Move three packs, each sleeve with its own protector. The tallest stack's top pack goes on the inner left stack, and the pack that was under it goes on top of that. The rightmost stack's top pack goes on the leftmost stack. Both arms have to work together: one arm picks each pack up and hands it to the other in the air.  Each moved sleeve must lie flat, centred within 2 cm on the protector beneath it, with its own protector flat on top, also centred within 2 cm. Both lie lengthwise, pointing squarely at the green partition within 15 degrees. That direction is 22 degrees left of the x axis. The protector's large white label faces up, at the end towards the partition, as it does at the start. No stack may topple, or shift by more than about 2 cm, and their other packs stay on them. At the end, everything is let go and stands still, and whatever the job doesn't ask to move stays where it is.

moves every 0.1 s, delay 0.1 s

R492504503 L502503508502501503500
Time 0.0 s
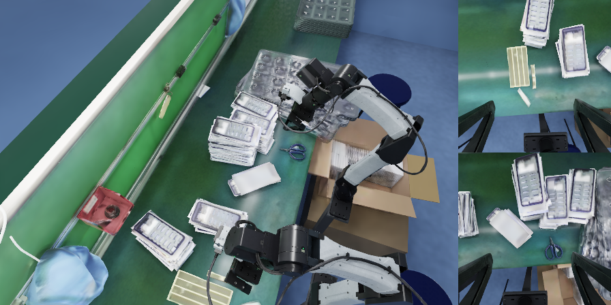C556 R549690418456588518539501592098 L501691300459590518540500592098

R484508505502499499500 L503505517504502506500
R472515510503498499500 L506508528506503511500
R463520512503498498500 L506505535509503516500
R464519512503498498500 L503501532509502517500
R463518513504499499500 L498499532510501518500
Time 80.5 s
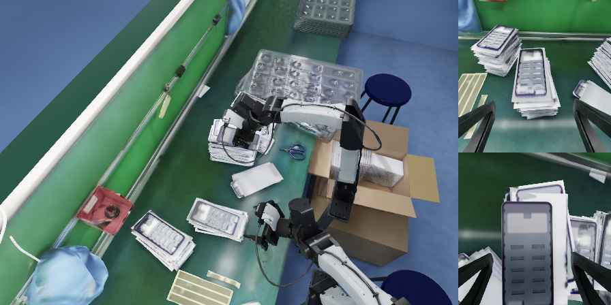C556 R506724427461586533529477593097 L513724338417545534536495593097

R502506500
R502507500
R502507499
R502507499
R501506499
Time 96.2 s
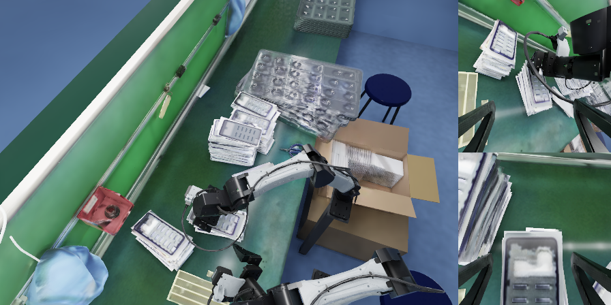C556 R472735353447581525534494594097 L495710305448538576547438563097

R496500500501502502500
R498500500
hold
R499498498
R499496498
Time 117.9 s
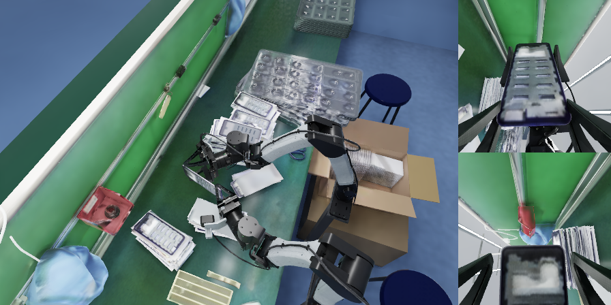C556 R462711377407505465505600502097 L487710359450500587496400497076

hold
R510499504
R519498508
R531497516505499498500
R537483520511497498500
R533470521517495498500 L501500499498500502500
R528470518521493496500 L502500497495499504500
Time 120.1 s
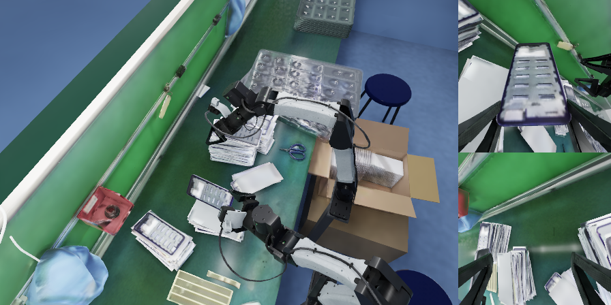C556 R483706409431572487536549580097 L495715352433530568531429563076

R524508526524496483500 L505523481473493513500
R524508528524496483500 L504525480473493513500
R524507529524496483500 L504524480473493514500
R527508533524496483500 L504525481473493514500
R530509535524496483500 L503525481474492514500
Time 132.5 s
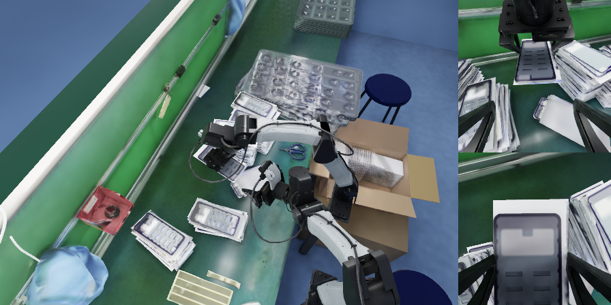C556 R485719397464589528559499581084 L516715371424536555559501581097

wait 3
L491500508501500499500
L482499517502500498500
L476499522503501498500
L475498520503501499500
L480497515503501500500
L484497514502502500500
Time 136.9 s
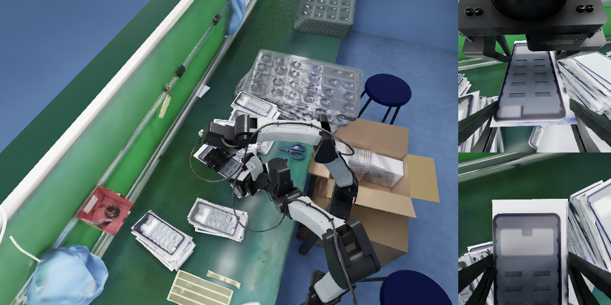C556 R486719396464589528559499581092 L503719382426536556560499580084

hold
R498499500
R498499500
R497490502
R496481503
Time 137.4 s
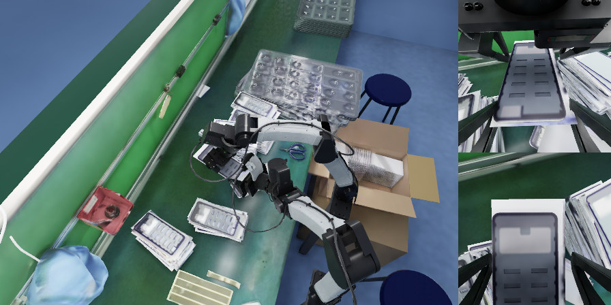C556 R486718396464589527558499581097 L503720382426536556560499580084

R500480516
R509492529501500497500 L500498501
R516508534501500493500 L500498501
R518512540501500493500 L500500496501499501500
R518507539501498497500 L500501491
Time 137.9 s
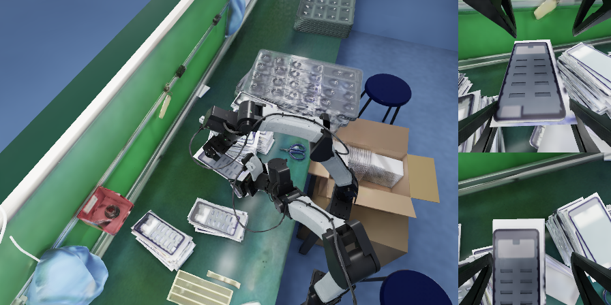C556 R486710404462588528559500581097 L503720382426537556560499580084

R518503539502497499500 L500503486501497500500
R511496529502497503500 L500503486
R507493530503497505500 L499502477502496501500
R508496532502497504500 L498500469504494501500
R511500538502497503500 L497500462505492502500
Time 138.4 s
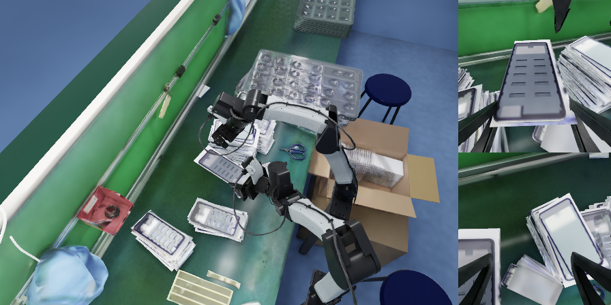C556 R493712418465589529558496581097 L503723379425539554559501581084

R509499532502498503500 L497496471505493502500
R510499532502497503500 L497496470505493502500
R511497531503496504500 L497499466506492502500
R514497536503496504500 L497503457505491502500
R511497530502497503500 L497501466505492502500
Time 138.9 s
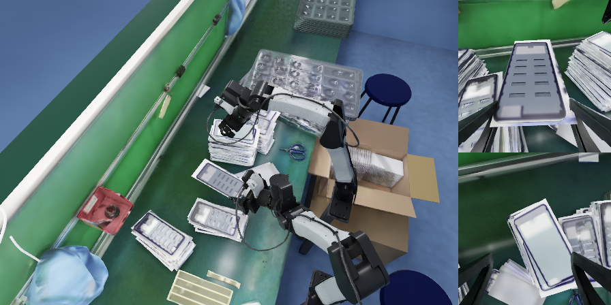C556 R499714431464589529557496582097 L503726367421538548552500585084

R511496531503498504500 L497499468505492502500
R513498531502497503500 L497499466506492502500
R516499534502496503500 L497503458505491502500
R513497528502497503500 L497502466505493502500
R515497529503497503500 L498505470504493502500
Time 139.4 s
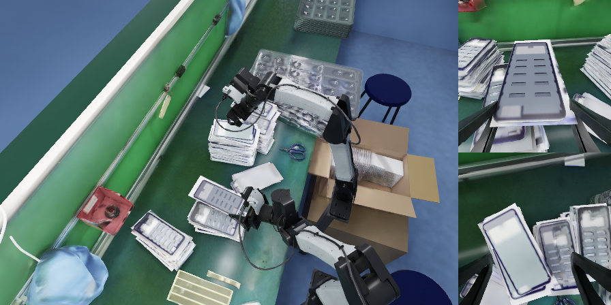C556 R506714446463588531556495583097 L502729353417537541544499590084

R516497528503497503500 L499509471505493502500
R519497532502496503500 L499514465504492501500
R515497526502497503500 L499509472504494502500
R516498528502497503500 L498508483505496502500
R515500528502496503500 L499509493505498503500
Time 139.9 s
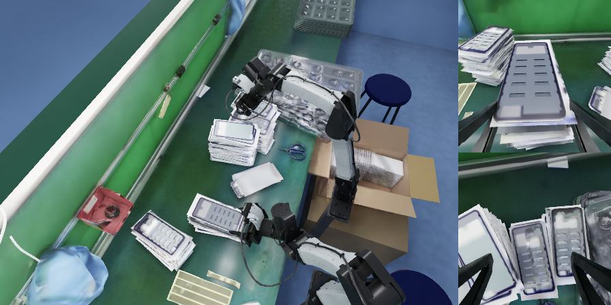C556 R514714458463587533556493583097 L502736343414537535538499593084

R517501533502496503500 L499516495505498502500
R514502527502497503500 L500515495503499501500
R507510529502497502500 L500506495504499502500
R498517529502496502500 L500499495504499502500
R494523531501496502500 L501500495
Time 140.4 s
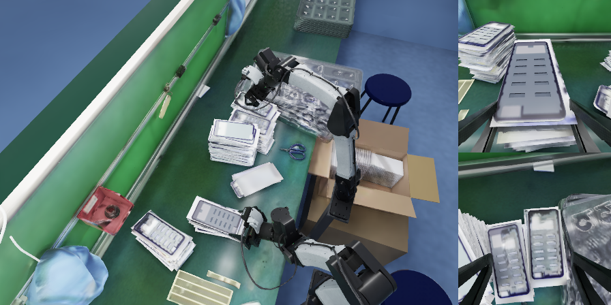C556 R521713469460585535555492583097 L501740342413535536537497593084

R493525530500497501500 L501501495
R491524526 L501503495
R488519519501498502500 L501502496
R485516514501498503500 L501500498
R486515513501498503500
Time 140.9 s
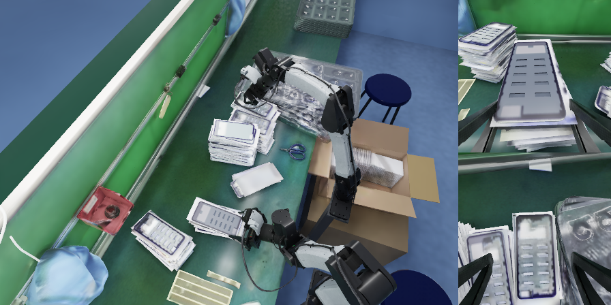C556 R521720478460585534553491584097 L501740341413534535536496593084

R487516512
R488515511
R488515510
R488514510
R489515510
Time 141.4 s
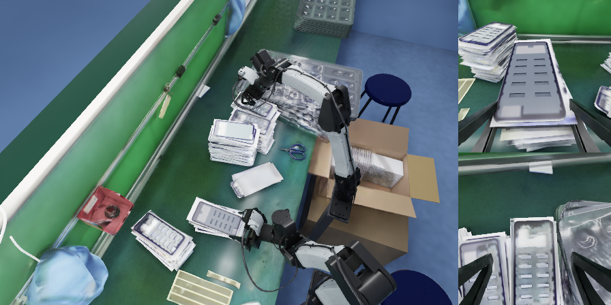C556 R518723480459584535552490585097 L501740341413534536536496593084

R491513508
R492512506
R493510505
R493509505
R494509505
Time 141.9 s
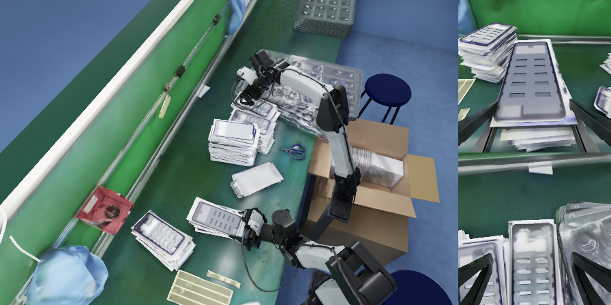C556 R517724481459584535552490585097 L501740341413534536536495593084

R494509505
R495509504
R497506502
R498501501
hold
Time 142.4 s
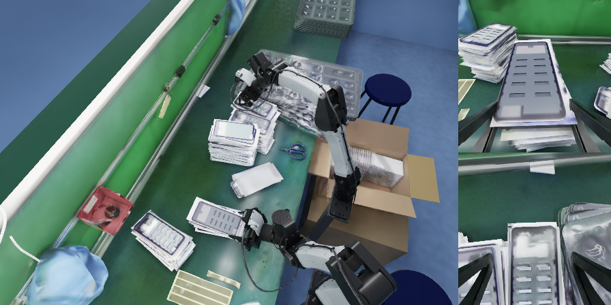C556 R515727482458584534552491585097 L501740341413534536536495593084

hold
hold
hold
R491508508 L500501500499500500515
R482517516 L500501500499500500515
R484518514 L500501500500500500510
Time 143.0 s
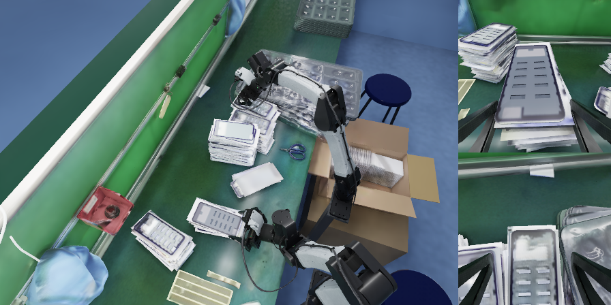C556 R514726484457583535552491585097 L501740341413534536536495593092

R490524508498501498500
R494521503498501498500
R495514502 L503492498
R496512502 L506484496
R498511500 L515475494499500498500
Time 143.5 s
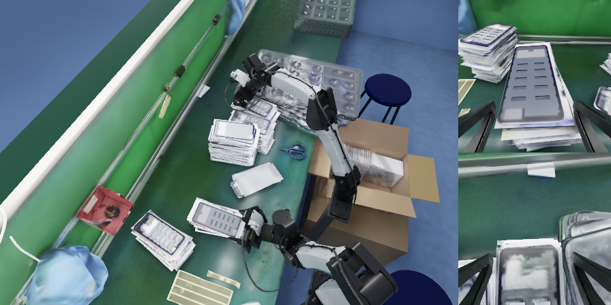C556 R510733488457583534552491585097 L502739341413533536536495593097

R499512499 L520475493497500496500
R501514497 L522480493495499494500
R501513497498501498500 L516490494494498493500
R502513496498501498500 L514498492493498493500
R502512496498501497500 L512501492493498493500
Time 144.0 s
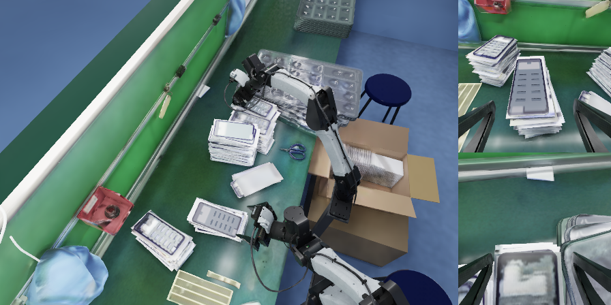C556 R509733489456582536552491585097 L508727339414534538537493593097

R502512496497501497500 L512497494495498494500
R502512496497501497500 L510492496497498496500
R502511496498501498500 L508491497497498497500
R502508496 L507493496497498497500
R501504497 L506492496498498498500
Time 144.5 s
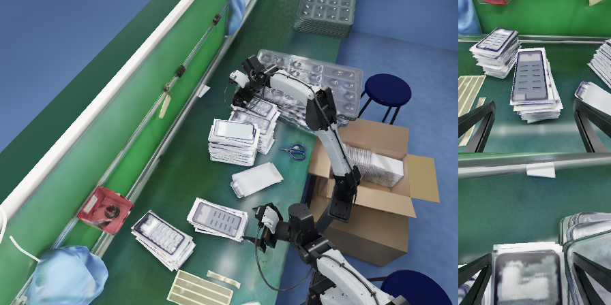C556 R509736489457583535552491585097 L513727337416541536537495593097

R502501497 L507490497499499498500
R502501497 L506490498
R502501497 L503491499
R502501497 L501493500
R502501497 L500494500
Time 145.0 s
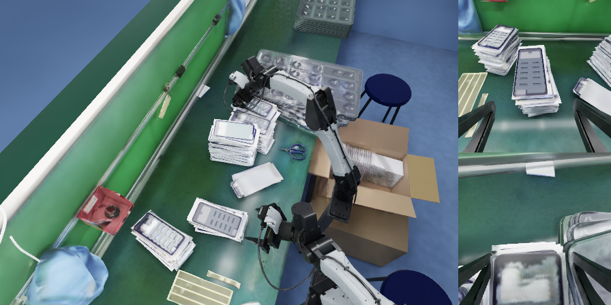C556 R509736489457583536552491585097 L515726336417543535537495593097

R501501497 L499492501
R502501497 L499492501
R502500497 L499492501
R501501497 L500496501
R501500497
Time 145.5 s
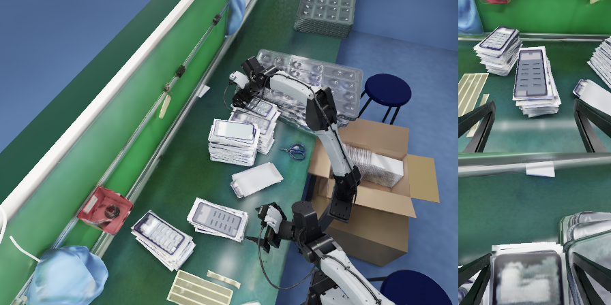C556 R509736489457583536552490585097 L515724336417543534536495593097

R501500497
R501500498
R501500498
R501500498
R501500498
R501500498
R501500498
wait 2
R500500499499500499481
R500500499499500499481
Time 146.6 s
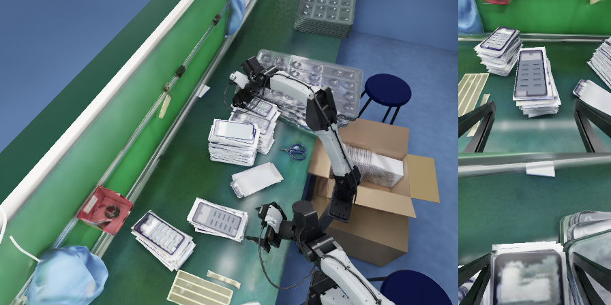C556 R509736489457583536553490585093 L515724336416543534536495593097

R499500498499499500490
R498501499499499500495
R498501500500499501495
R498500500500499501495
R497500502500500501505
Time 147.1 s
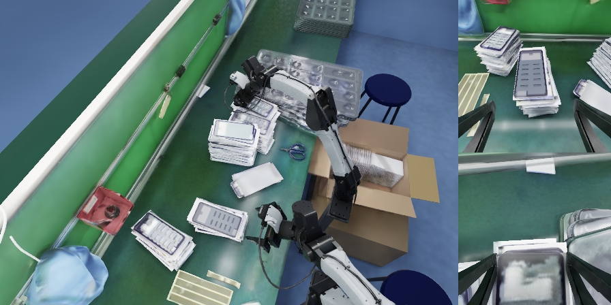C556 R510736488458584535553491585084 L515724336416543534536496593097

R497500502
R498500502
R497501504
R497501504
R498501503
R498501503
R498501503
R498501503
R498501503
R498501503
R498501503
R498501503
R498501503
R499501503
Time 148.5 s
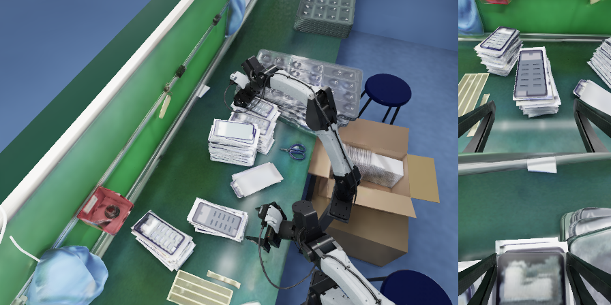C556 R510736488458584534553492585084 L515724336416543534536496593097

hold
hold
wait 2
R500497501
R500494501
R501490500
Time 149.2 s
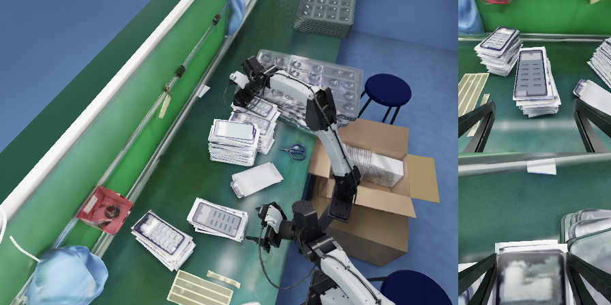C556 R509736488458584534553492585084 L515724336416543534536495593097

R502485499
R503485498
R503486498
R503486498
R503486498
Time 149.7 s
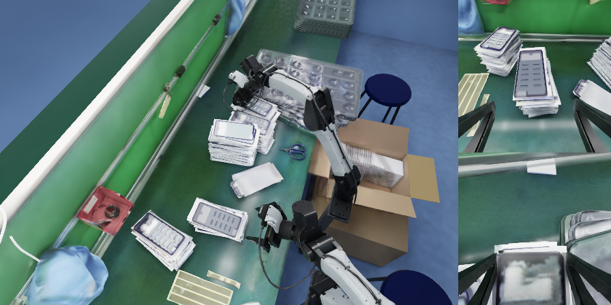C556 R509736489458584534553492585084 L515724336416543534536495593097

R503486498
R503486498
R502486499
R502487500
R501487500
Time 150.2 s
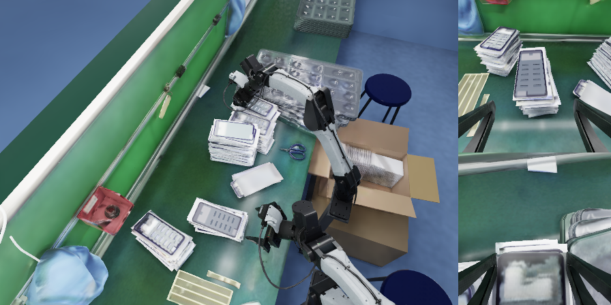C556 R509736488459585533553493585084 L515724336416543534536495593097

R500489501
R500489501503500501500
R500489501503500501500
R500489501
R500490501
R500493501
R500498501
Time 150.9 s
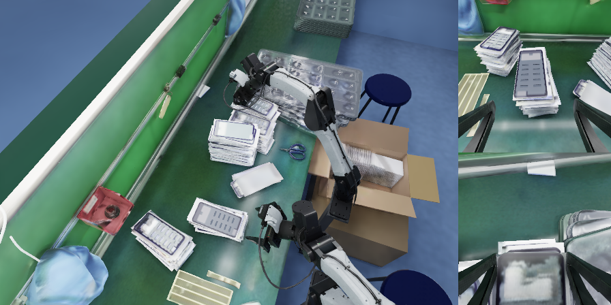C556 R509733488458584534553492585084 L515724336416543534536495593097

hold
R499504500
R499504500
R500504500
R500504500
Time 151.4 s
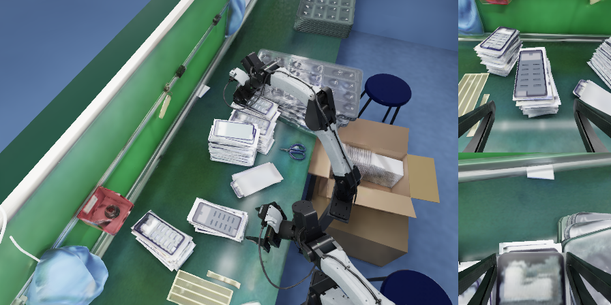C556 R509732488458584535553492585084 L515724336416543534536495593097

R501504500
R501504500
R501504500
R500503500
R500503500
R500502500
R503495498 L500497510500502500500
R505487496 L500494520499504501500
R510475491 L501490533500507502500
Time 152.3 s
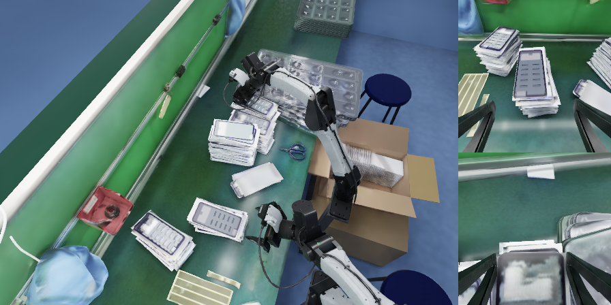C556 R509732488458584534552492585084 L515724338417543534536496593097

R515464486 L501487541500509503500
R516454484 L501487541500509504500
R512451476501501502500 L501486542501510504500
R508458468 L502485543501511505500
R504468460498501501500 L502485545500511505500
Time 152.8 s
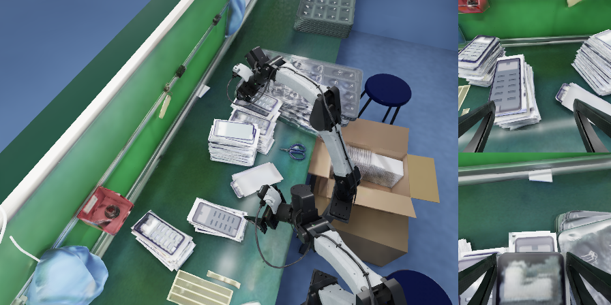C556 R513721483457583535552491585084 L515721353420542542546498589097

R502483468496501500500 L502488533500508504500
R494492469496502500500 L502489529500508503500
R488497470496504500500 L502490528500508503500
R482499462496504500500 L502490534500509503500
R485495468497504501500 L502493528500507502500
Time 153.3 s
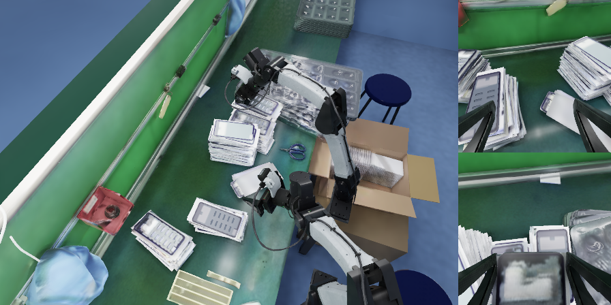C556 R509716471457584533552492585084 L515716366423539550555500584097

R485491469498504502500 L502496516500505502500
R487490471499505502500 L502498506500503501500
R484492468499506501500 L502499503
R487494473499505501500 L502500502
R486494471499505501500 L501500502
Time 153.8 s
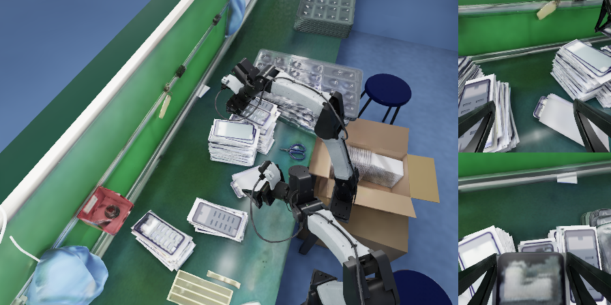C556 R500715457457584532551494586084 L516715371425537554558500581097

R488495472499506501500
R486496468499506501500
R489496472499505501500
R489497471498505501500
R490498471498506501500
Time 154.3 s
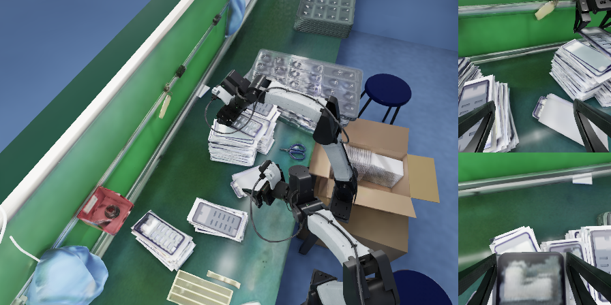C556 R492715444456584531552496585084 L516715372425537555559501581097

R489499466498506501500
R491499472499505501500
R491501470499505501500
R492502471499506500500
R490502467499506501500
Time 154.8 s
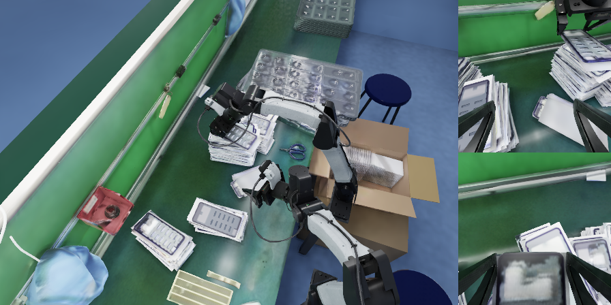C556 R487716430455584531553497585084 L516715372425537555559501581097

R492501473499505501500
R491503472499505500500
R491504473499506500500
R490505471499506500500
R489507473499506500500
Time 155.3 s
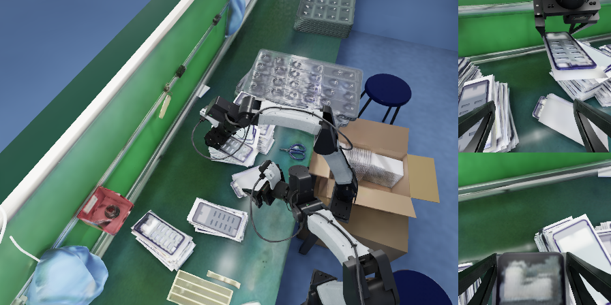C556 R482715416454583530554499584084 L516715372425537555559501581097

R490511479499506499500
R492513486499506498500
R494512490500506497500
R495510492500505498500
R496509493500504498500
